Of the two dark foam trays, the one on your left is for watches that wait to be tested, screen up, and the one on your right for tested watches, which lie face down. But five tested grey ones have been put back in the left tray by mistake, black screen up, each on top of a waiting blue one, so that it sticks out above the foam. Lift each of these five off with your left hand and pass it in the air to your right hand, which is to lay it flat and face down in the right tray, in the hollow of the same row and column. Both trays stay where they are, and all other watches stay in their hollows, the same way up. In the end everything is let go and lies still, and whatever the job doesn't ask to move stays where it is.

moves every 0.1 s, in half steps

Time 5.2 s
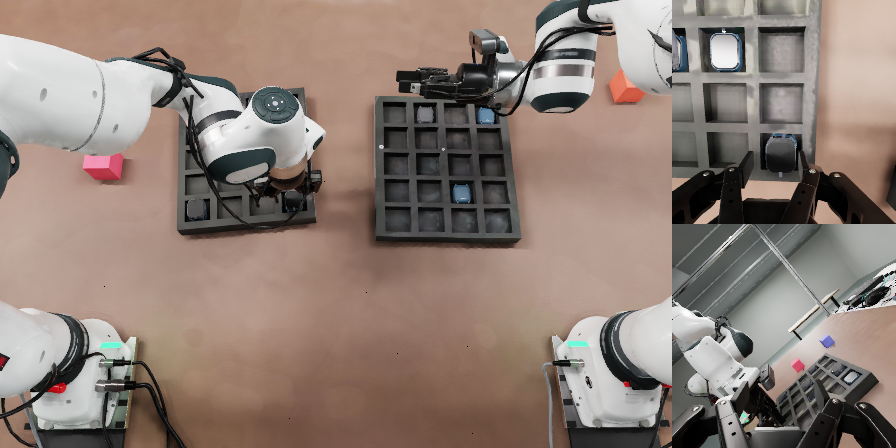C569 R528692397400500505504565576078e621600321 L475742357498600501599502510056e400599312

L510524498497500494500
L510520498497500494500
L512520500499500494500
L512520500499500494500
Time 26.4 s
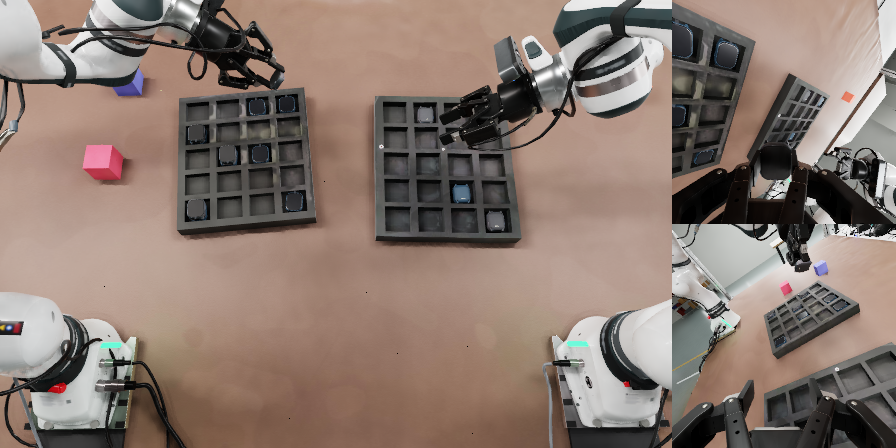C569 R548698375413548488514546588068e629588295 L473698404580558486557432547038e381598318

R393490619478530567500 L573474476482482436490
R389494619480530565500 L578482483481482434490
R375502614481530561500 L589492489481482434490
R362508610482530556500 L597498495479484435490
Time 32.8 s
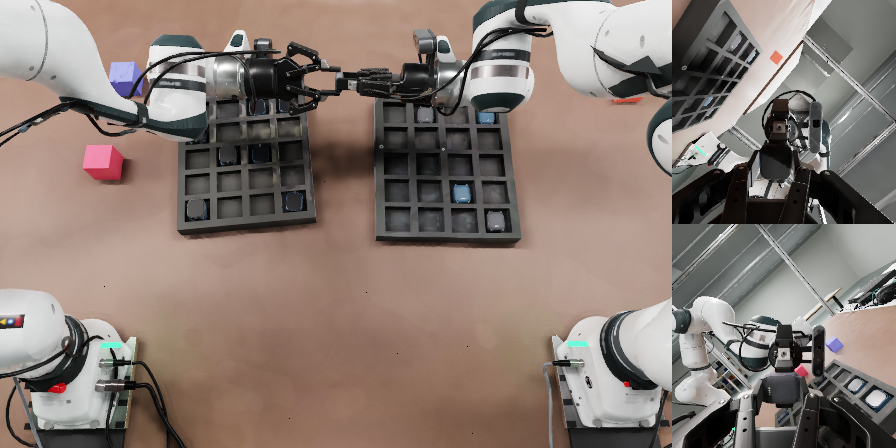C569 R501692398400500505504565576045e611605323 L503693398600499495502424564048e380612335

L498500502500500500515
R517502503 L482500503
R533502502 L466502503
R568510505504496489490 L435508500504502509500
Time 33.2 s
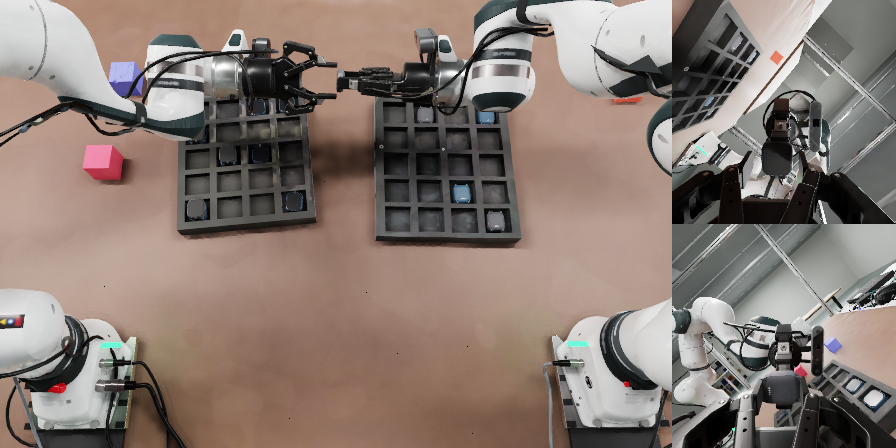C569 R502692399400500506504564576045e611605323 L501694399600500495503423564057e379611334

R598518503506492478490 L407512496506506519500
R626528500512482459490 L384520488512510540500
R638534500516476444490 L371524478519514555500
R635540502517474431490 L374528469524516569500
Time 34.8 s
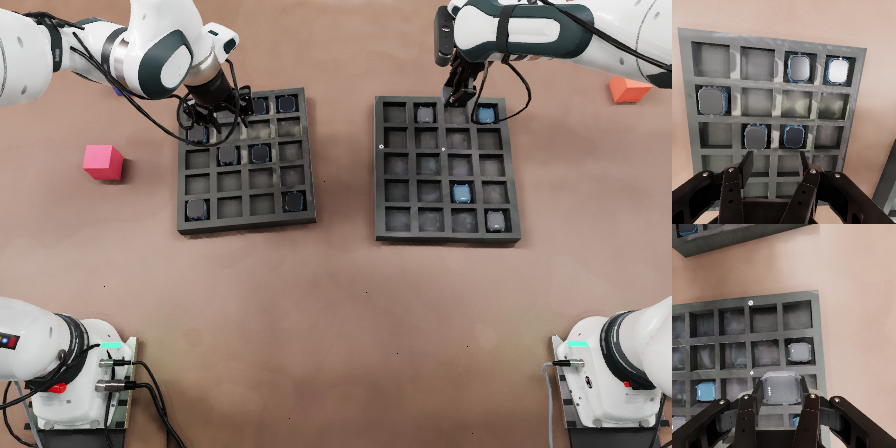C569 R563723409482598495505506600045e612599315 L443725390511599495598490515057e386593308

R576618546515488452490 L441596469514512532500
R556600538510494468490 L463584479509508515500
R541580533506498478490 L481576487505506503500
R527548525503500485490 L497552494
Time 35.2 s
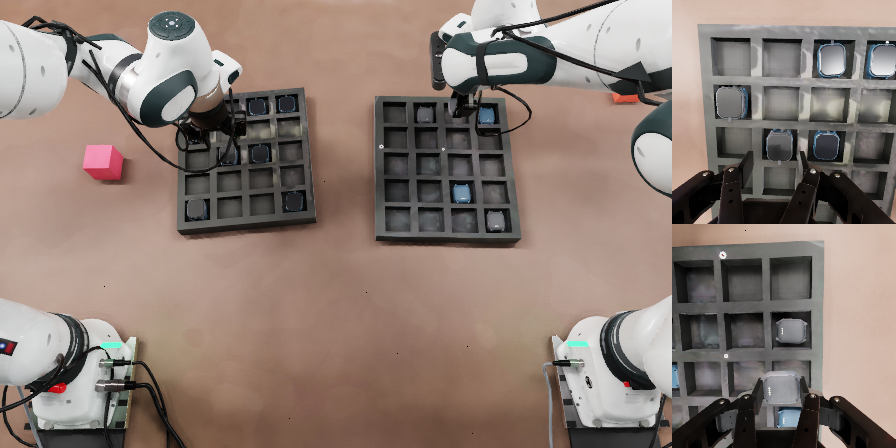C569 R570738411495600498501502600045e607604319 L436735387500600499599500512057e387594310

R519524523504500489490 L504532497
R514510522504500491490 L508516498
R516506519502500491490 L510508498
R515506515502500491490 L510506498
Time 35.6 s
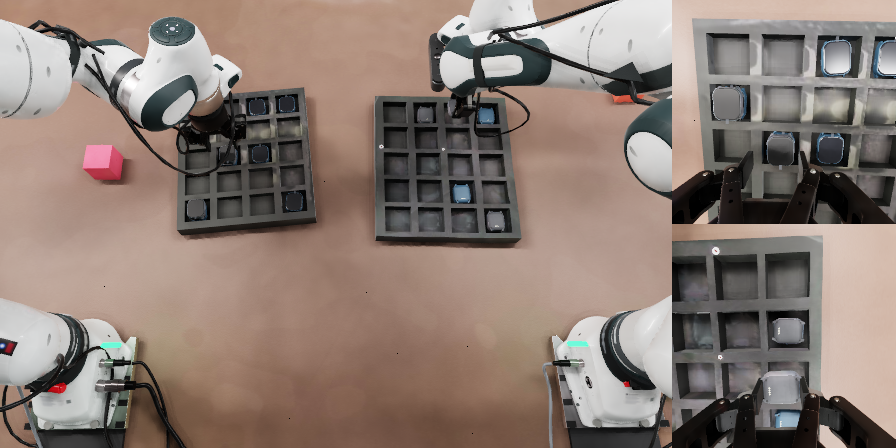C569 R570739413496600499501501600045e606605320 L436738387500600499599500512057e387595311

R517508515502500491490 L510506498
R514508511500502492490 L507508497
R510508508501502494490 L505508495
R505508505 L501508496
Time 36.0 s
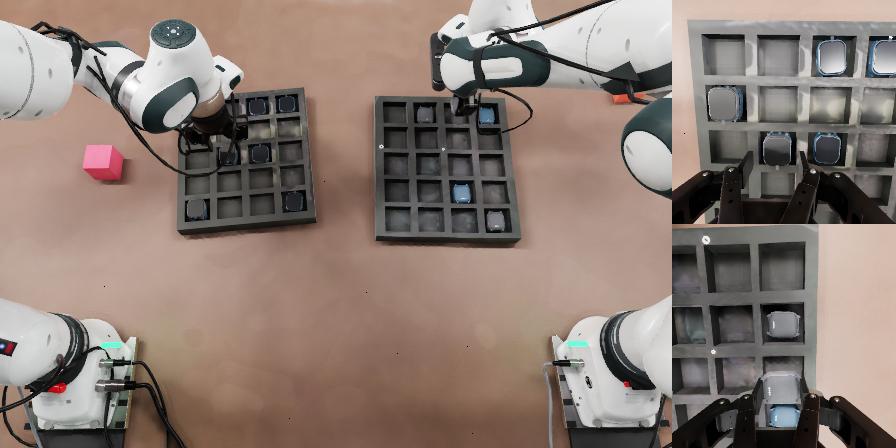C569 R572739414499600500501500600045e605606321 L437738387501600500599499511057e388595311

R500504502 L499504496
hold
hold
R499496496
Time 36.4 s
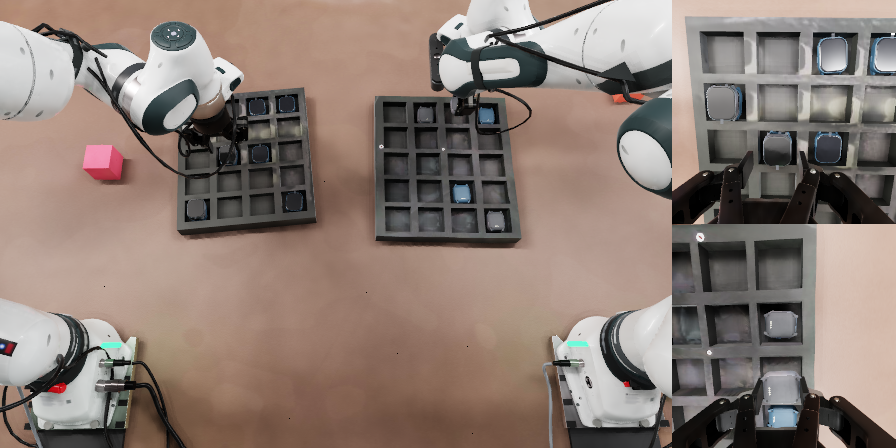C569 R572740415500600501501499600045e605607322 L437739386501600500599499511057e388595312

R501496496
R501498494
R501498494
R501498494
R501498496
R501498496
R502498498
R502496498
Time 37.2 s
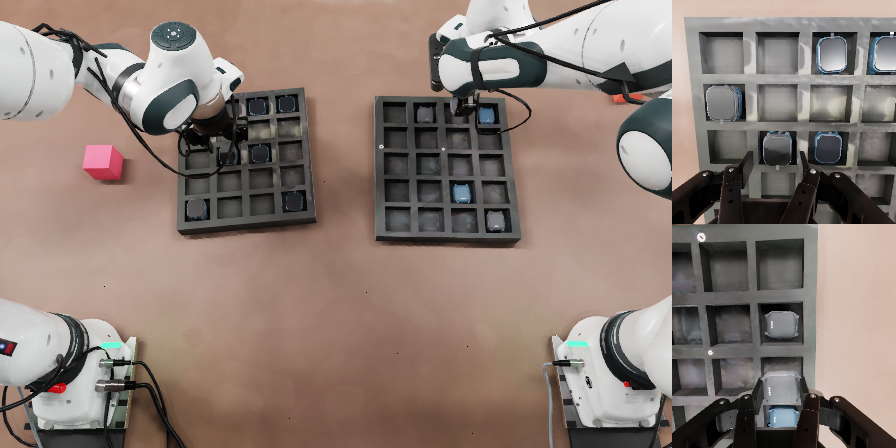C569 R572740415500600500501500600045e605607322 L437739386501600500599499510057e388595312

R502506498 L500510502
R502516498 L500522502
R502528498 L500532502
R502538498 L498542502
R502538500 L498540502
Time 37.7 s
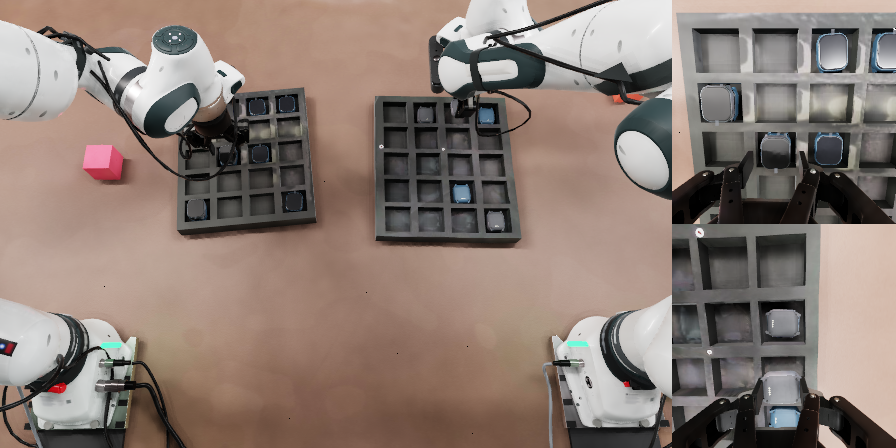C569 R572742414501600499501501600045e604607322 L438741386501600500600499510057e388596313

R500534502 L496534503
R497526505 L497522505
R493518507 L497512505
R493514507 L497506507
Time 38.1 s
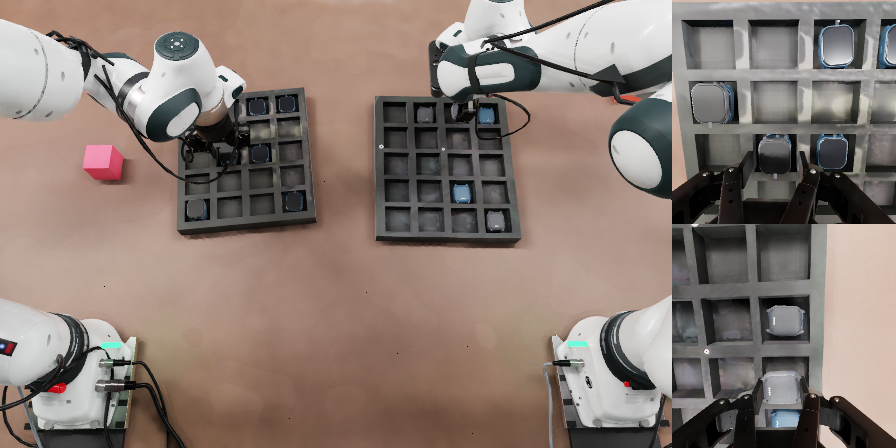C569 R573744413502600499501501600045e604608323 L438744386502600499600498509057e389597315

R491512508 L497506507
R491512508 L497506507
R491512508 L497506507
R495512505 L499506504
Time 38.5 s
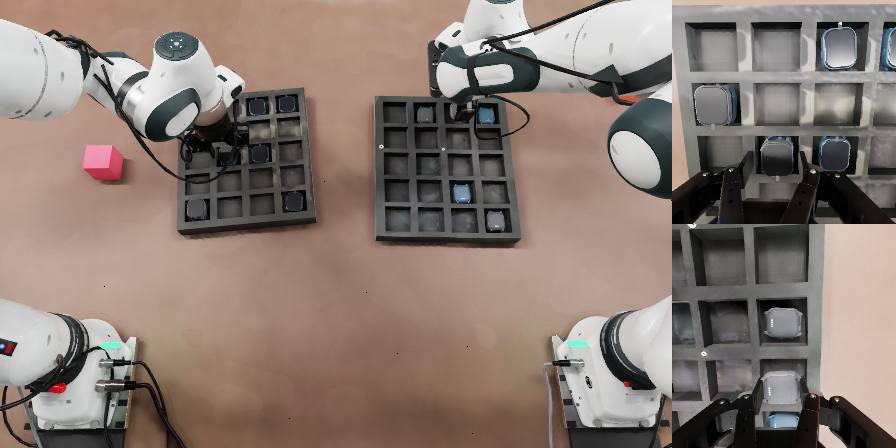C569 R572745414501600500501500600045e604609323 L437744386501600500600499510057e388597315

R496510503 L503504504
R500506502 L504502501
L504500501
L505500503
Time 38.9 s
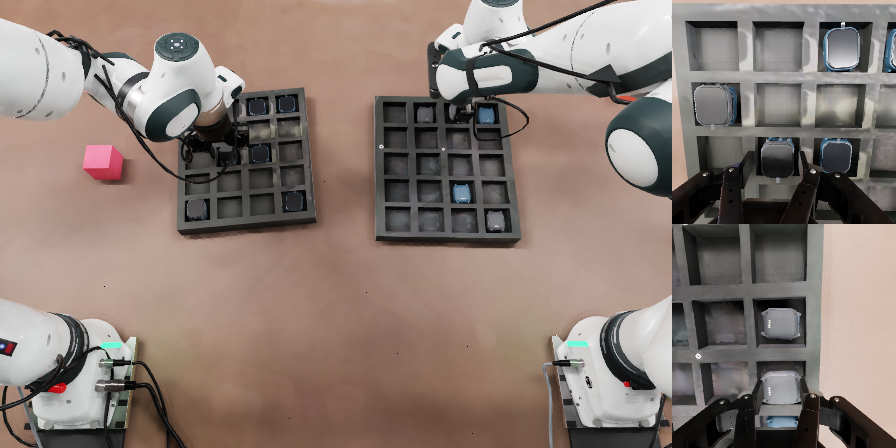C569 R572746415501600500501500600045e604609324 L437745386501600500599499511057e389598316

R498496498 L504500501
R495496497
R495496497
R498496498
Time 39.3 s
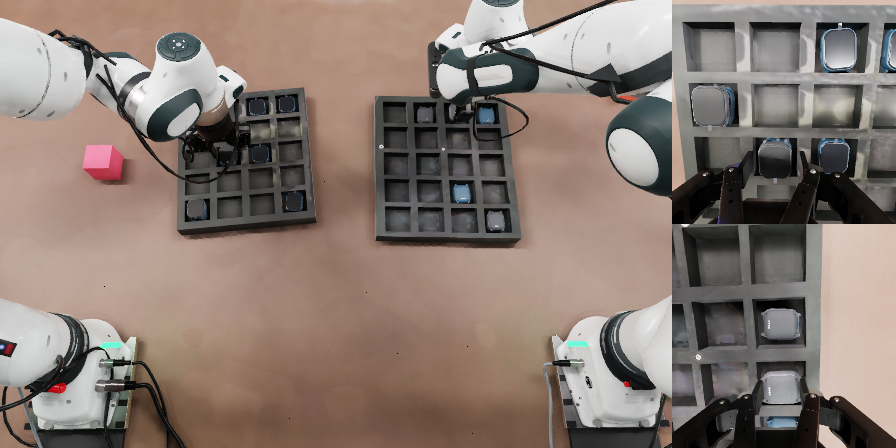C569 R572746414500600500502500600045e604609324 L437745386501600500599499510057e389598316

R500496498
hold
hold
hold
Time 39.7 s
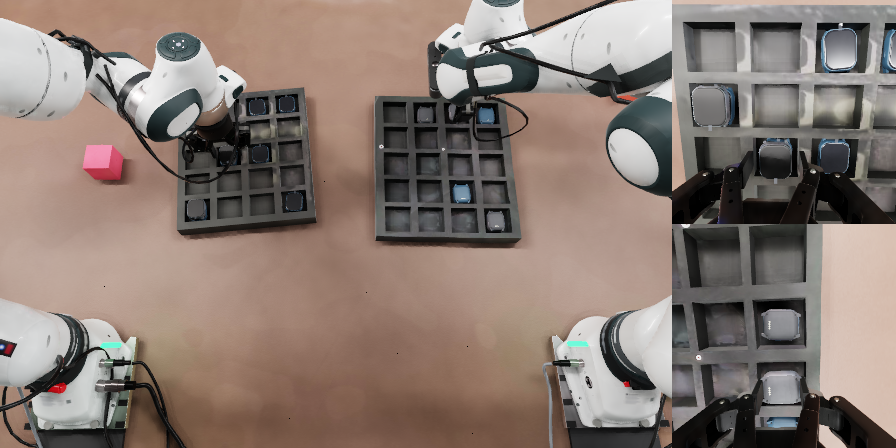C569 R572746414500600500502500600045e604609324 L437745386501600500599499511057e389598316

R500496500500500500523 L498498500498500500460
R500496500500500500523 L498498500498500500460
R500496500500500500523 L498498500498500500460
R502498498500500500516 L498498498498500500460
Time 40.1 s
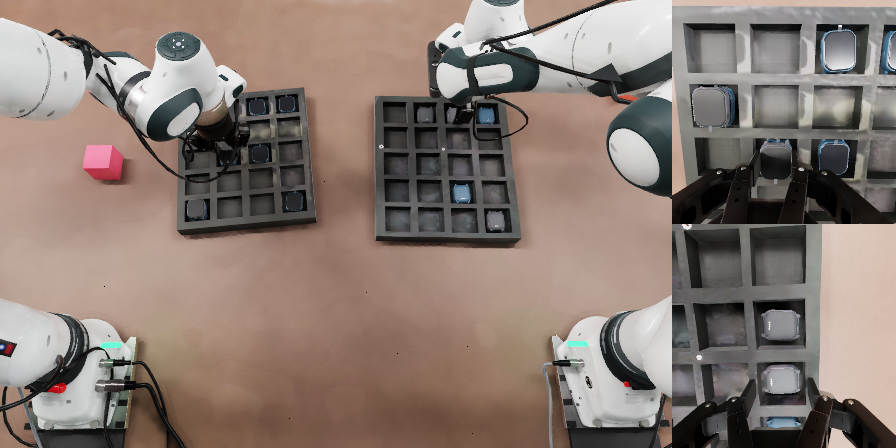C569 R572746415500600500501500600066e604609324 L437745387501600500599499511038e389598316

L498500498498500500462
L500498498498500500462
R504502497 L500498498500500500462
R504502497
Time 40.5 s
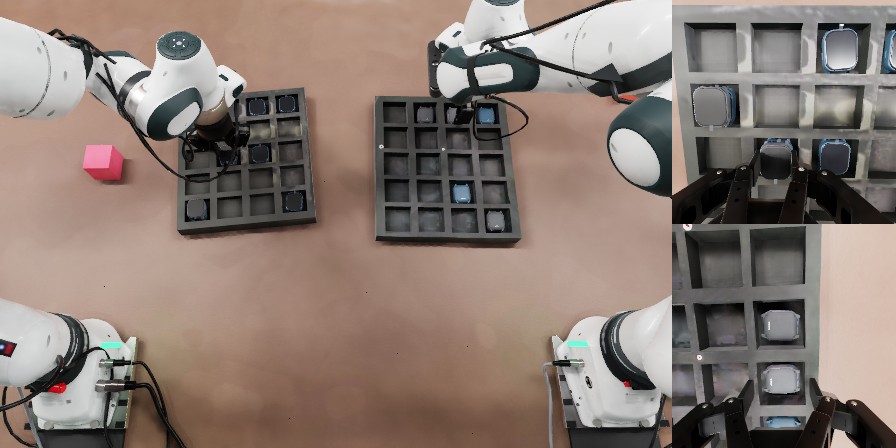C569 R572746415500600500501500600068e604609324 L437745387501600500599499511038e389598316

R502500498
hold
R500484498 L500484500
R500468498 L502468500
R492438491496504509500 L504434501
R486414482491508518500 L509400502
R474392470484514536500 L522364506495496483490
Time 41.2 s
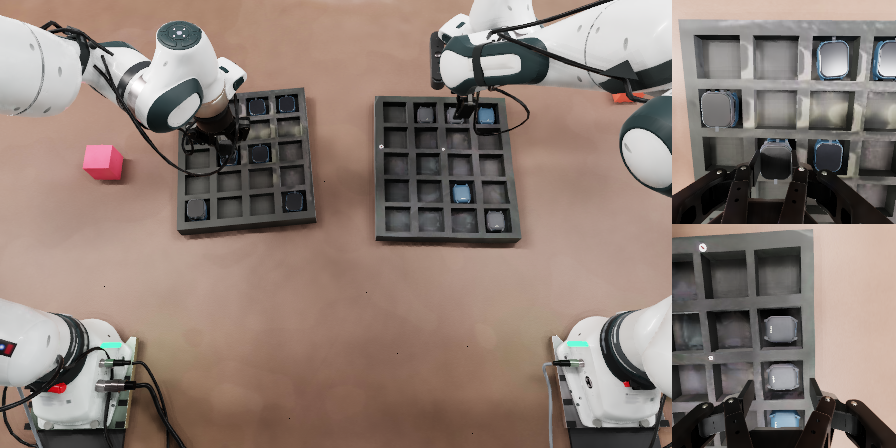C569 R570738414494600499504501600068e607606321 L438739388501600499599499512038e388596313

R464380462481518550500 L534342508490492467490
R455382458479520559500 L541348512484488450490
R453390456477522561500 L544362518483486442490
R445406456478522563500 L555388520482484436490
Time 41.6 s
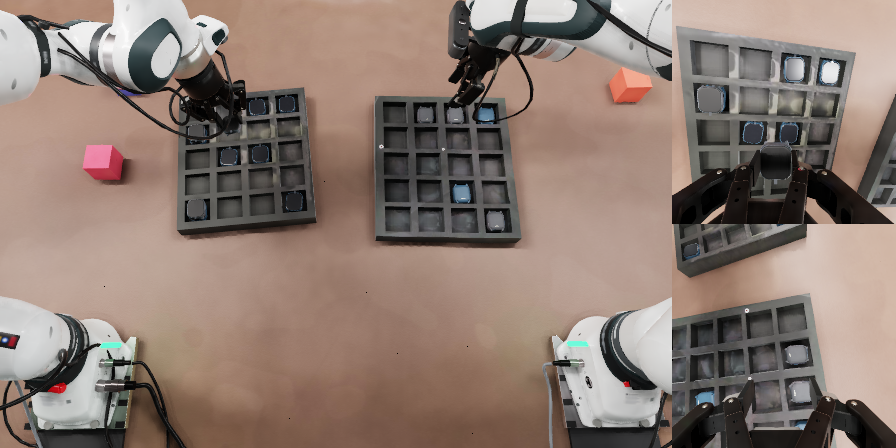C569 R562720410462592492513514598068e616599316 L446717391525596492595477520038e384591305

R439418457476522564500 L565406520481484432490
R433430460476522564500 L577424520478484431490
R430436465476524564500 L584432522478482431490
R424440468476524564500 L588442526478482431490
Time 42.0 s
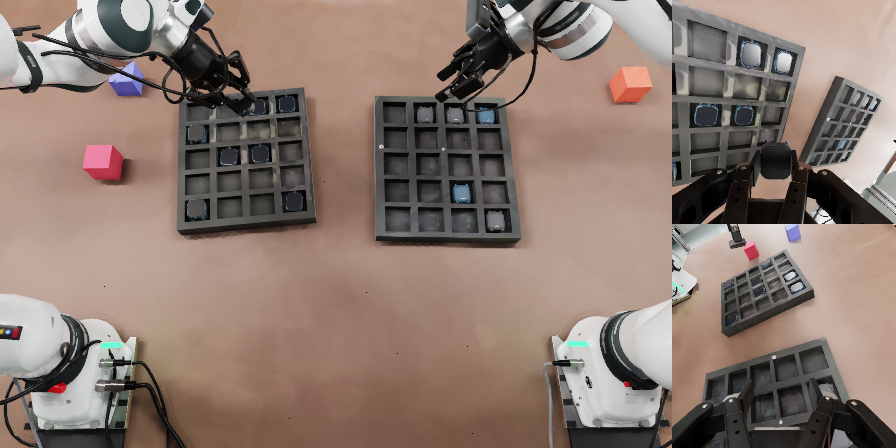C569 R551709405431572490518531594068e622596314 L457704393558580486579449533038e381591306

R423442470476522564500 L593452529478480429490
R417446471476522564500 L597462528478480427490
R413448474476522564500 L599468530478480427490
R406454477476522564500 L603474529478480429490
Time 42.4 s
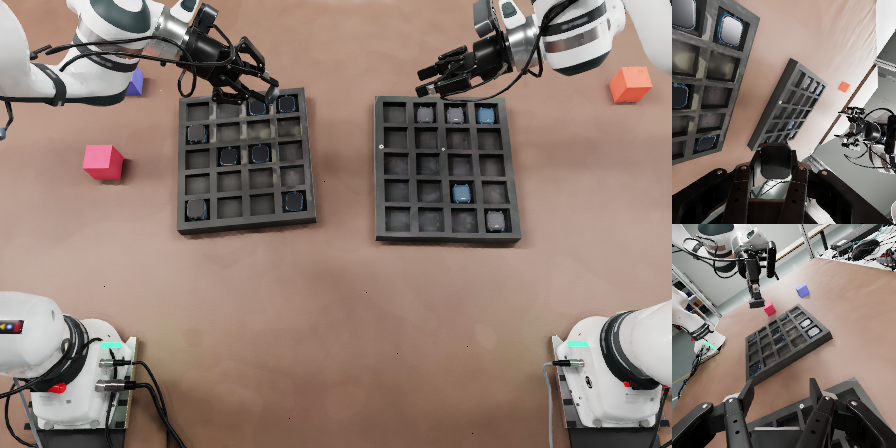C569 R538699401410543494516547587068e623596314 L471698395584552485552429547038e380595313

R399462481474522564500 L607476528478480429490
R385472486475520562500 L615478525478478429490
R376480491475518562500 L619482524478478431490
R375488496481512547500 L612488521480480441490
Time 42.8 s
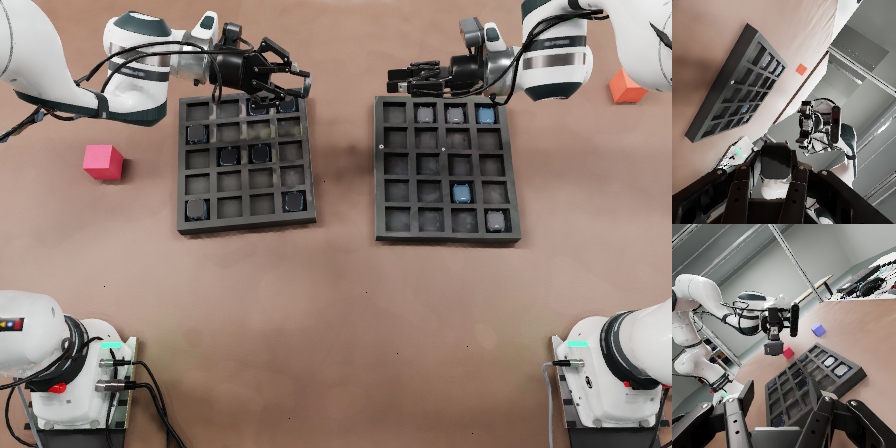C569 R524693398401515503511558580068e621598317 L487694396597522489524422558038e380601323

R378496501484506534500 L606492520484484450490
R390498509490502520500 L581496519490488467490
R395494516494500511500 L563500518494490481490
R416498518497498507500 L536500516498492490490
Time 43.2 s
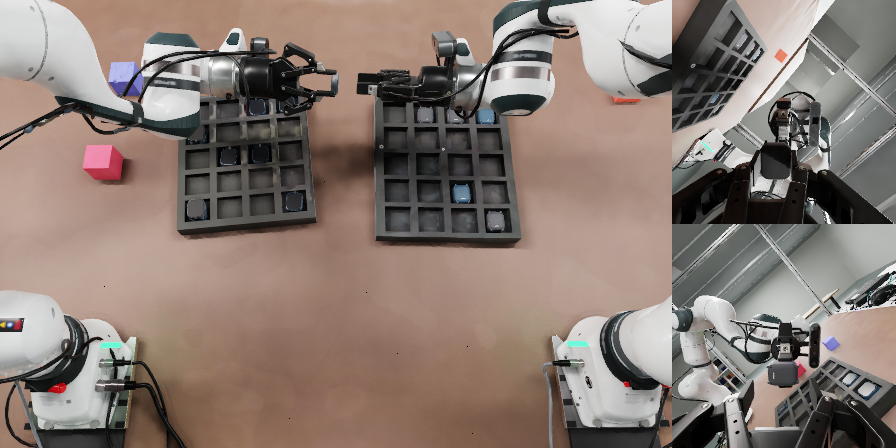C569 R508691396400500506505564577068e617602322 L502693397600501493505424564038e381610333

R434504519 L519500513499494496490
R454510517 L508502511500494498490
R469512516 L503504507500494500490
R476514515 L503506506500494500490
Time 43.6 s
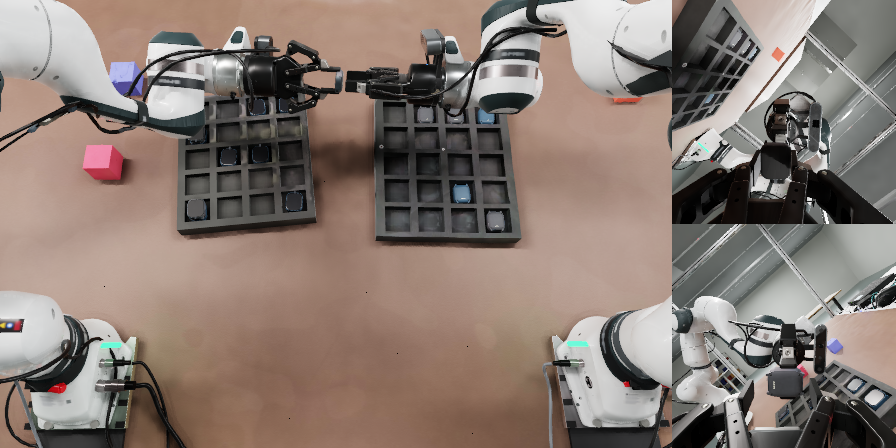C569 R504690396400500506504563577068e615603323 L503692398600499493504423564038e382611334

R478514514 L503508506500494500490
R478514514 L503508504
R478514514 L502510500
R478512512 L502510498
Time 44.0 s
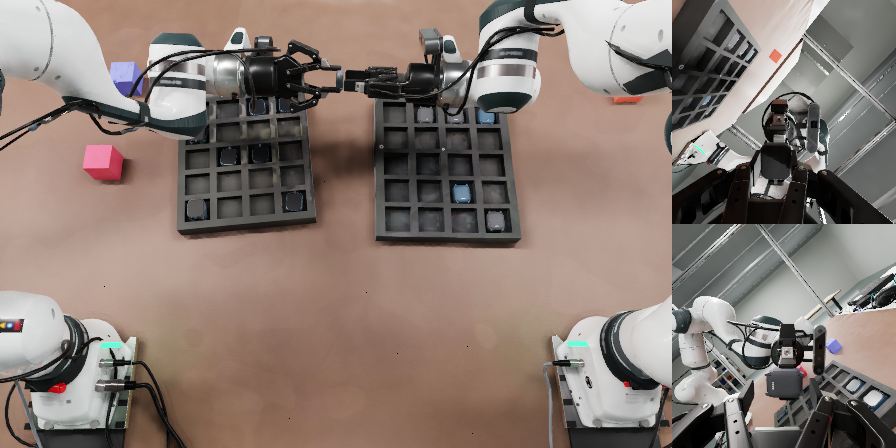C569 R503691398400500506504563577068e614604324 L503693399600499495502423564038e382611334

R483510507 L500506498
R489504504 L498504498
L498500498
R502496500
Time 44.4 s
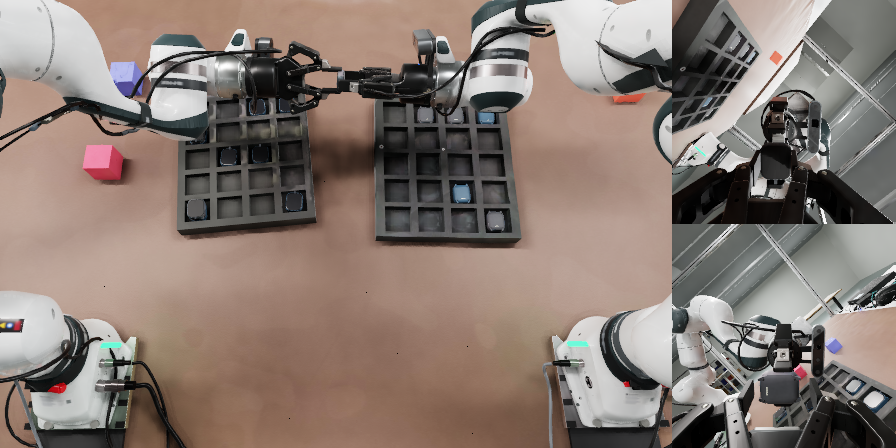C569 R501693398400499505504564577068e613606326 L504693399600499495502423564038e382611334

R504494499 L497498496
R506496497 L497498496
R506496497
R506496497
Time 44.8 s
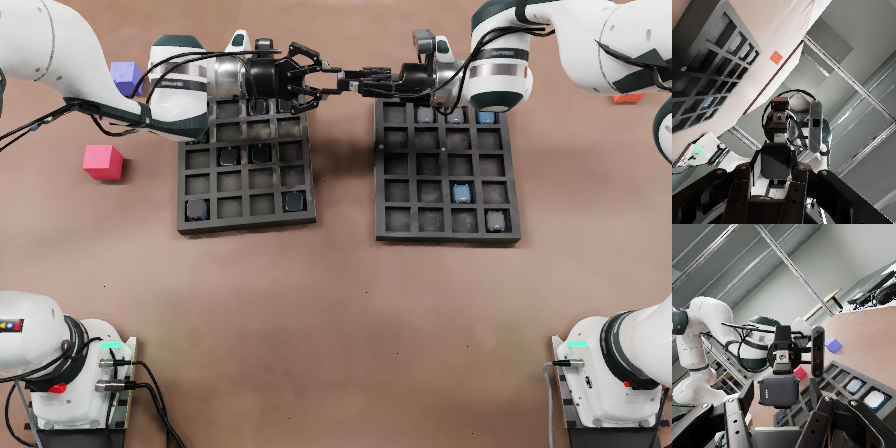C569 R501693399400499505504565576068e613606326 L504694399600499495502423564038e382611334

R506496497 L498496498
R506496497 L498496500
R506496497 L498496500
R506496497 L498496500
R505496495 L498496500
R505498495 L498496500
R505500495500500498460 L498496500
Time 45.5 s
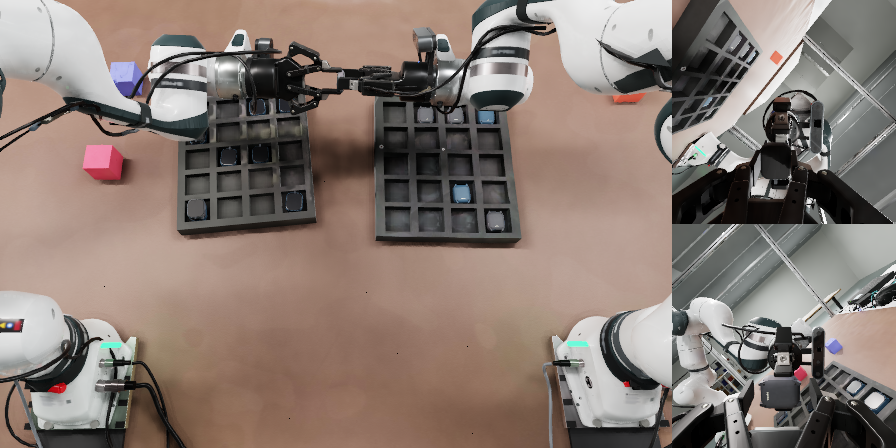C569 R501692399400500505504564576067e613606325 L504693399600499495502423564038e382611334

R505502493500500498460
R505502493500500500460
R503500493500498500460
R501502496500498500460
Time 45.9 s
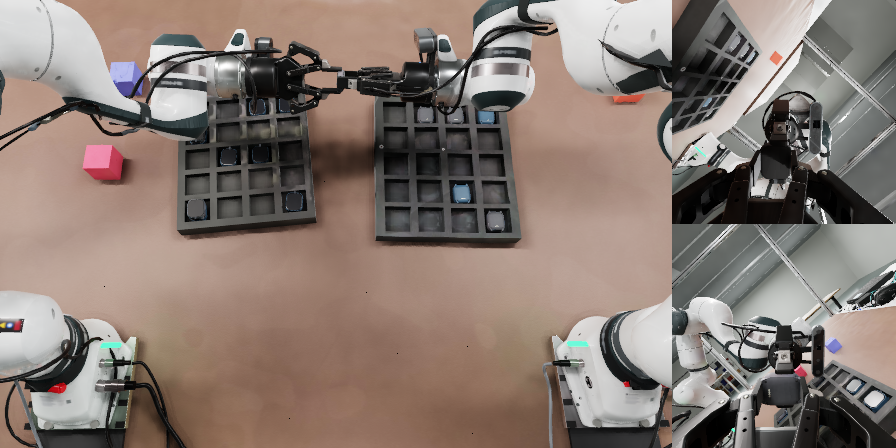C569 R501692398400500506504565576045e614605325 L504693399600500496503423564038e382611334

R502502498500498500460
R502502498500498500460
hold
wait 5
L498500498498500500519
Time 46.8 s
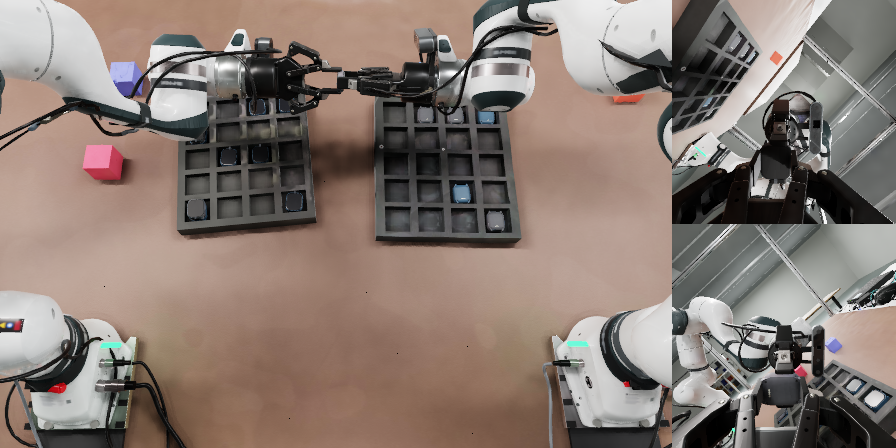C569 R501692398400500505504565576045e614605325 L504693399600500495503423564038e382611334

L498500498498500500519
L496500501498500500519
L496500501498500500515
R510496500 L484502499
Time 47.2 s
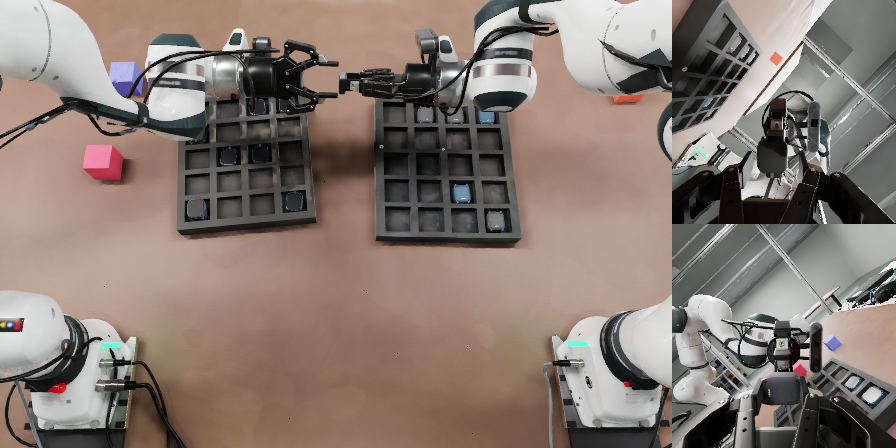C569 R502693398400501505504565576045e614605325 L503693399600500496503423564057e381610333

R522494498 L471504496
R550502494503498493490 L438510487501504504500
R573508490507494482490 L410516479504506511500
R591512484514488465490 L382526460512512530500
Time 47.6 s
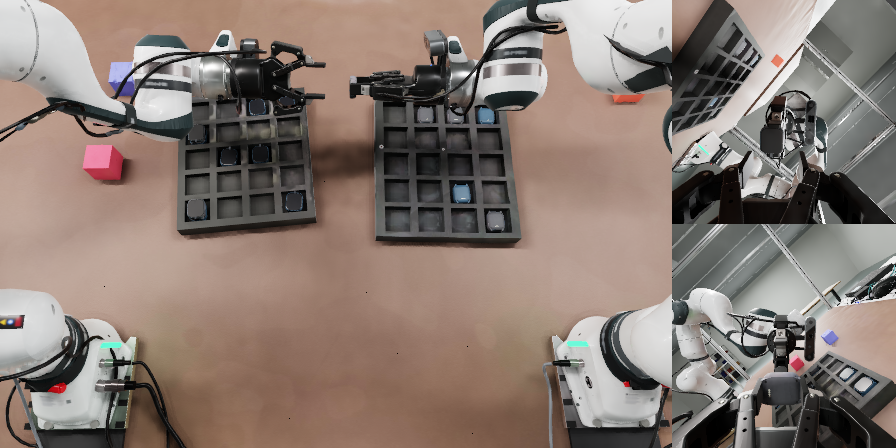C569 R509696397400506501505563577045e616604324 L494695398600502496504424564057e379608331

R596514479517484452490 L367534442517516546500
R587520477521482441490 L370536429520520561500
R577522475522482437490 L377536424524522569500
R564528475524482436490 L388540426525522577500
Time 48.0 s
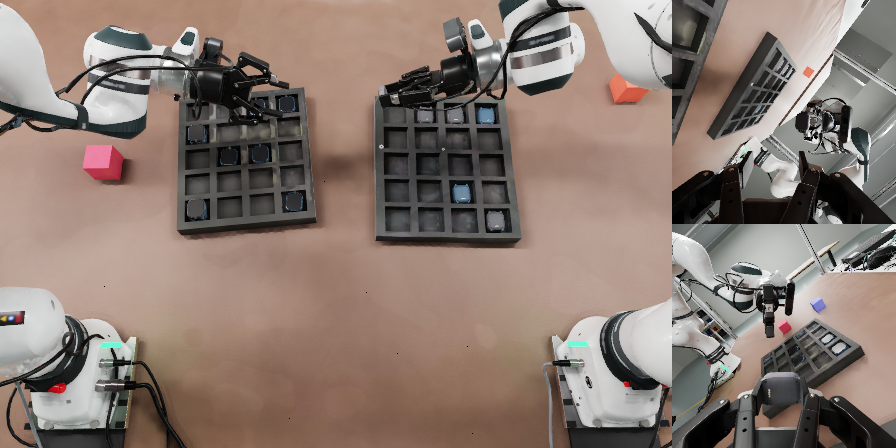C569 R524701394407535491512553584045e620598317 L475700390595529488531423556057e377598319

R558534474526480436490 L396540428527522578500
R552540474526480436490 L402544434527522578500
R548542476526478436490 L406544435529522578500
R544542477526478436490 L411546438529522576500
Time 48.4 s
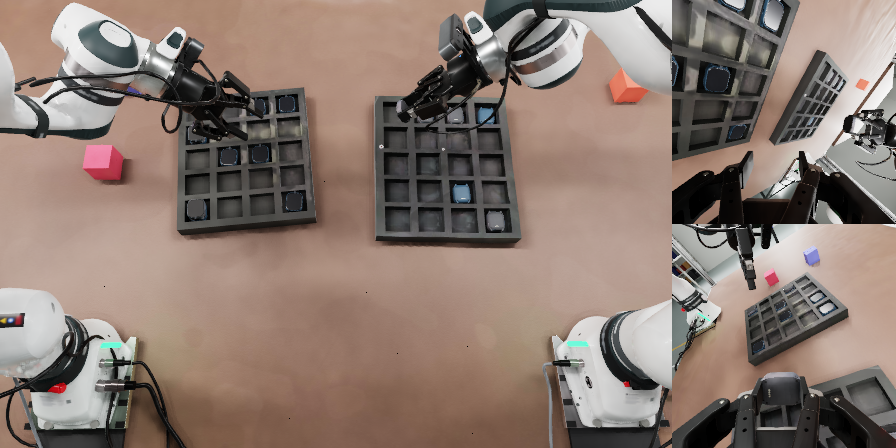C569 R534708389426566486516538591045e620594310 L459708379575564484564436542057e379590302

R543542479527478438490 L411546440531522575500
R541544482527478438490 L411546440531524574500
R539548482527478440490 L413544441531524574500
R539552480527478440490 L415548439530524572500
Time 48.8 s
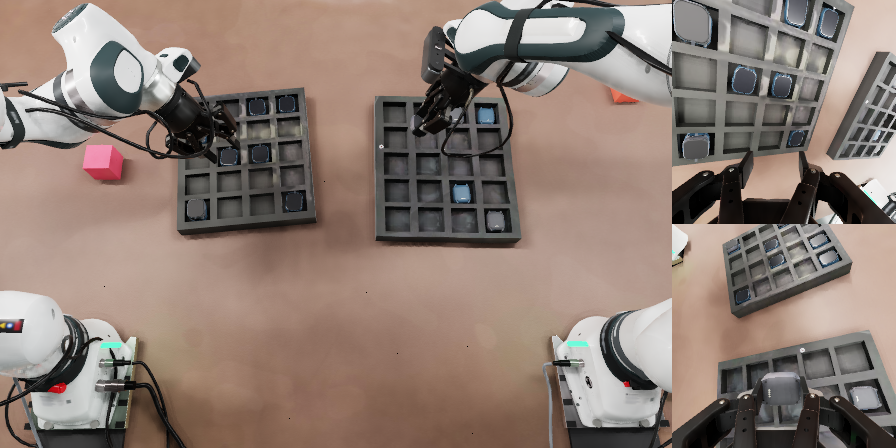C569 R543717386457589486514522597045e618593306 L444716369543589486588462528057e382586288

R537556481527478442490 L415550439530524570500
R535566479528476444490 L414560435529524566500
R533574479526476444490 L414568433528524562500
R521582484522480457490 L430572442522520542500
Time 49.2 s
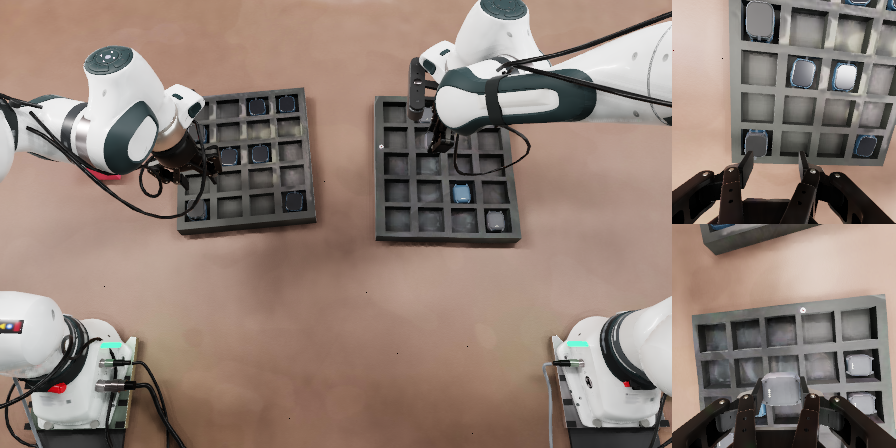C569 R552727381490599494507506600045e615594305 L428728357508599493598493517057e384585280

R510590490517486470490 L444572454517516523500
R498582498511490486490 L468558480512512510500
R491568506507494495490 L485546499509510504500
R484542511506496499490 L509524515508510500500
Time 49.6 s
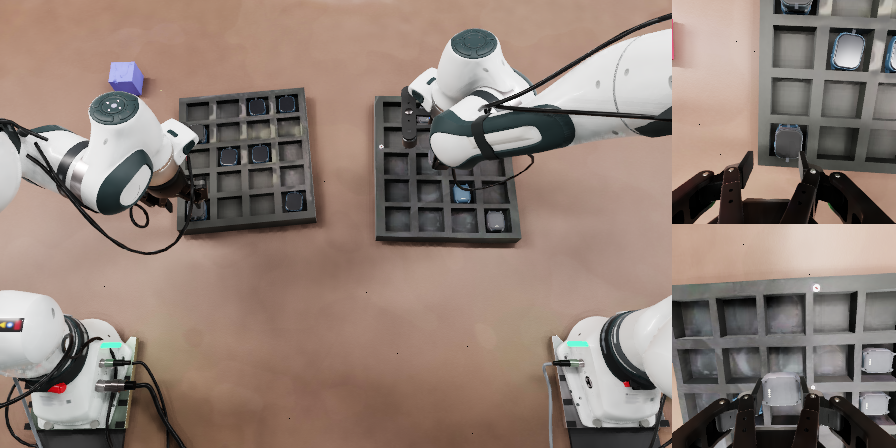C569 R556738379501600498503502600045e611596308 L418737350499600498599501515057e385585279

R480522512 L527512521506510497500
R476508513 L537506521503510495500
R474502511505498503490 L537502521504510497500
R474502511 L537502521504510497500
